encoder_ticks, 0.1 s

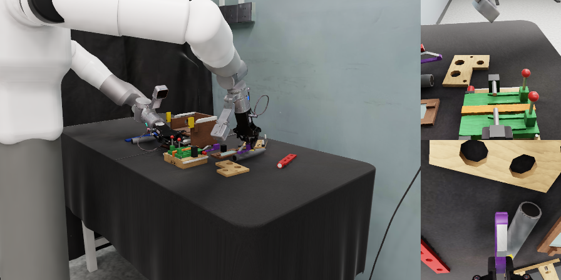R joints 80 37 -101 -70 -67 -42 28, 578 -216 54, 40 8 -91, -23 97 -1, 9. L joints -66 27 113 -61 -65 -28 -39, 410 -48 47, -1 -95 -31, -100 1 0, 16. Camera -209 -975 360, 61 75 -26, 77 -63 -1
2963,2472,903,1255,1289,1568,2361,9,1294,2353,3339,1352,1305,1733,1608,16

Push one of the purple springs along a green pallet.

2953,2456,927,1192,1375,1609,2488,0,1294,2353,3339,1352,1305,1733,1608,0
